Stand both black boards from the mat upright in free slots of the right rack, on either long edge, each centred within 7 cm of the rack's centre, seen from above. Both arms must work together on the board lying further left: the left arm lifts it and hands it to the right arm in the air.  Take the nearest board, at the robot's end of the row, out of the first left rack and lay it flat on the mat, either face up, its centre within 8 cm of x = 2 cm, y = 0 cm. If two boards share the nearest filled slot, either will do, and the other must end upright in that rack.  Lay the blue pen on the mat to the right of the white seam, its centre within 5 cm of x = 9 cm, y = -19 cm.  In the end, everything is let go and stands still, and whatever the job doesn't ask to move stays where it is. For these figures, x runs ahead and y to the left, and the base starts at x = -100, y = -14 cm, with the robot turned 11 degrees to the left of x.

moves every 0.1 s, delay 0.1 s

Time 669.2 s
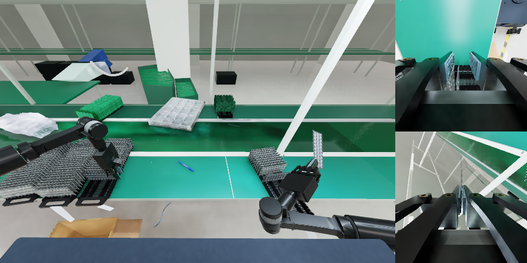C539 R629619343579492561458565563002 L391668357500600501502501400030 E500539

R504497496
hold
hold
hold
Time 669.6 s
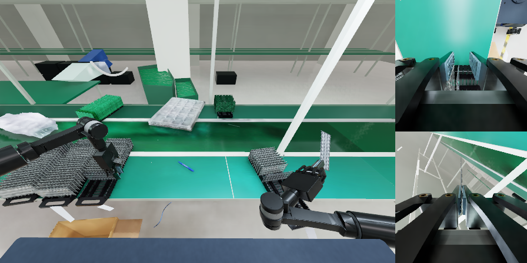C539 R631618341582494557459563565002 L391668357500600501502501400030 E500539

hold
R500501501
R501504502500501502498
R501509504501501505498
R501513506501501507498
R501516507500502509498
R501520507500504511498
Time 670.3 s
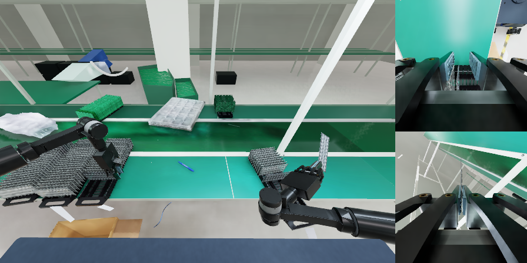C539 R632622342583500556455559567002 L391668357500600501502501400030 E500539

R500522508501505512498
R498524507502505514498
R497524505502506516498
R495525504502508517498
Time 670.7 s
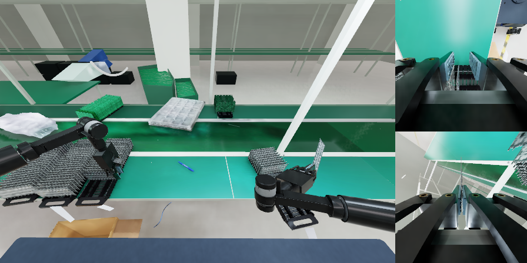C539 R632632345585516550449547572002 L391668357500600501502501400030 E500539

R492525503502509517498
R489523501502510518498
R486522498503511518498
R482520496503511518498
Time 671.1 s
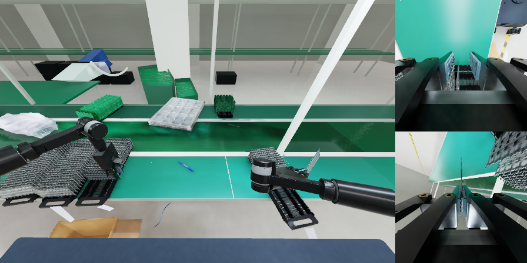C539 R629641346585534540449531580002 L391668357500600501502501400030 E500539

R479517495503512518498
R476514494503513518498
R475512493502513517498
R474509493502512515498
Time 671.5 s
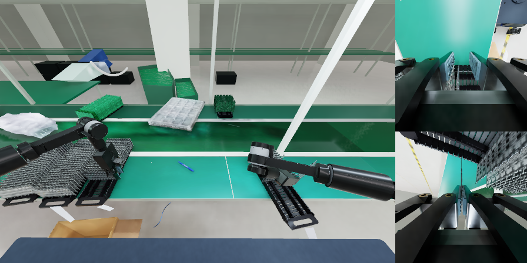C539 R619650343578557526461512591002 L391668357500600501502501400030 E500539

R474505494502512513498
R475503494502511512498
R477502493502509511498
R481501495501507508498
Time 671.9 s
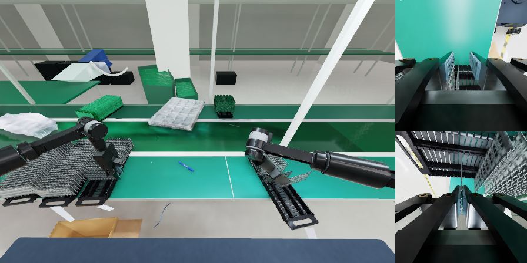C539 R610652341570570516475503597002 L391668357500600501502501400030 E500539

R486500496500506506498
R492500498500503504498
R497500500
hold
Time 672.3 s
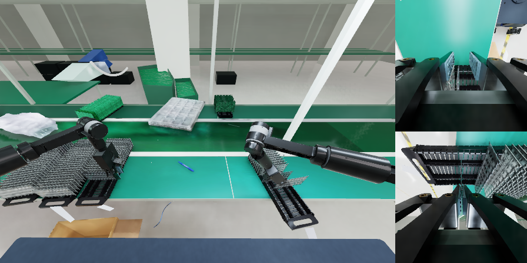C539 R603652339564576511483500599002 L391668357500600501502501400030 E500539

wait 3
R498507505
R494519512500501500498
R493521512
R496511505
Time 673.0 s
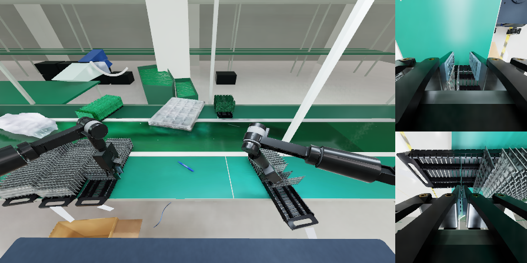C539 R602657342563577511484499599002 L391668357500600501502501400030 E500539

R498503500
hold
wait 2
R500500501
R500501502
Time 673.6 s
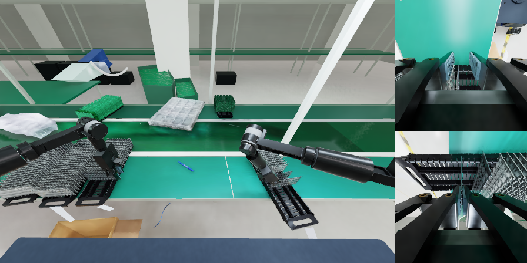C539 R601659343563577511484499599002 L391668357500600501502501400030 E500539

R500502501
R500501502
R500501502
R500501501
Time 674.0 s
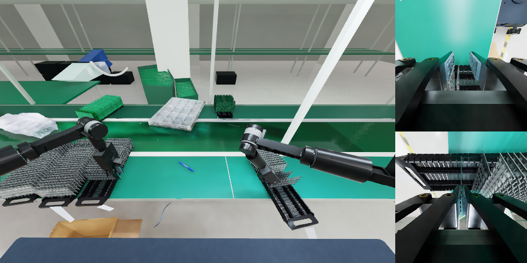C539 R601659344563577511484500599002 L391668357500600501502501400030 E500539

R500502501
R500502501
R500502500
R500503500
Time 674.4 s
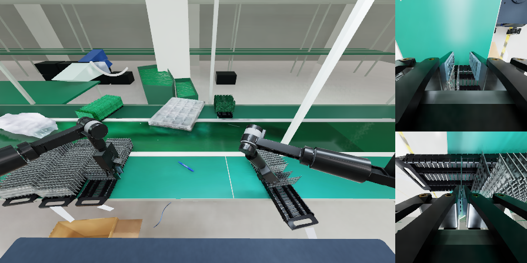C539 R601660344563577511484499599002 L391668357500600501502501400030 E500539

R500503500
R500502500
R500502500
R500502500
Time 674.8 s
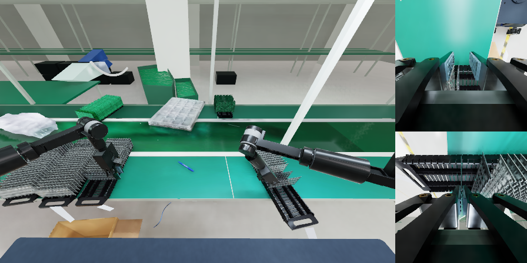C539 R601661344563577511484500599002 L391668357500600501502501400030 E500539

R500502500
R500503500
R500503501
R500502500
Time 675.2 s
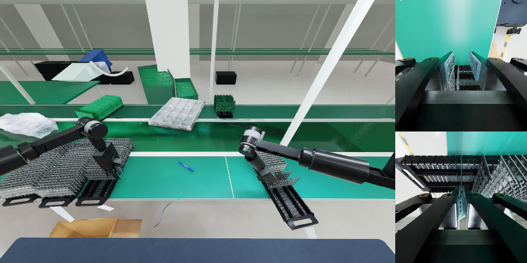C539 R601662344563577511484500599002 L391668357500600501502501400030 E500539

R500502500
R500502500
R500503500
R500503500
